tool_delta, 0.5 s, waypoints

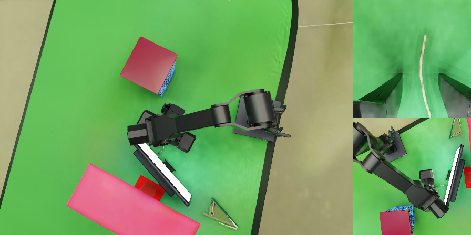R -32 990 37, 2 100 0, 88 -1 -47, 34. Camera 1005, 0 100 9, 100 0 0

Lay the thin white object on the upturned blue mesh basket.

R500500502500500500499
